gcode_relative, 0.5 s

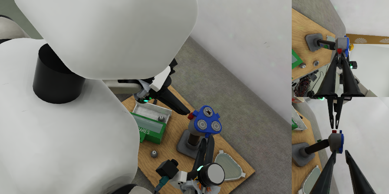R 269 -70 135, 75 66 11, 20 -38 91, 21. L 276 14 151, 40 -79 -46, 20 -42 89, 0. Camera -46 -261 819, 34 44 -83, 79 -61 0

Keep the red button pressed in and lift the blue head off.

T1 G91 G1 X4.2 Y3.1 Z0.8 A-0.1 B0.0 C0.0 S19.6
T2 G91 G1 X-0.1 Y0.3 Z-0.4
